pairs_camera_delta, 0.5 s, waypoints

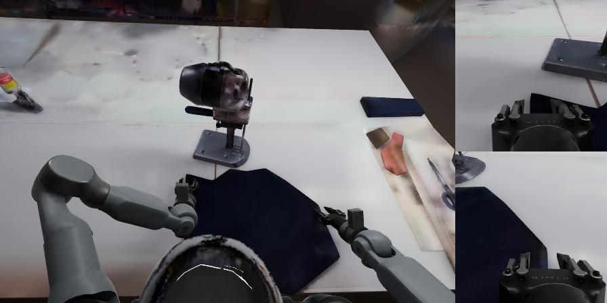R 383 238 1017, -16 -16 97, 98 -11 14, 47. L -172 119 1075, -8 -35 94, 100 -3 7, 47. Camera 972, 4 -59 -81

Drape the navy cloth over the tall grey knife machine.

R: position x=+3 y=+1 z=+1 rotation rx=-0.3 ry=+0.3 rz=-0.1 grip=-47 | L: position x=+0 y=+0 z=+0 rotation rx=+0.0 ry=-0.2 rz=-0.3 grip=-47
